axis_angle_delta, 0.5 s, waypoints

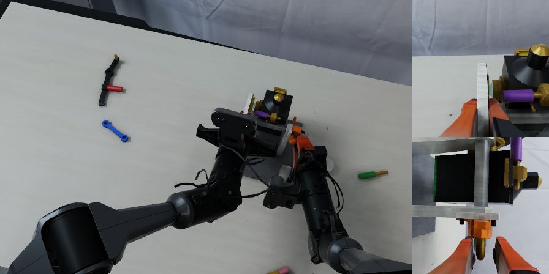R 448 -145 124, 93 31 -22, 24 -1 97, 20. L 467 -14 151, 93 -5 -37, -5 -100 0, 8. Camera 68 -32 895, 41 10 -91, 25 -97 0

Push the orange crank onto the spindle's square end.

right position: 0.3 -6.9 1.0; rotation: 0.52 0.33 -0.79 4.2; gripper: 2.0
left position: 0.2 0.5 0.1; rotation: 0.25 -0.06 0.97 1.5; gripper: 0.6
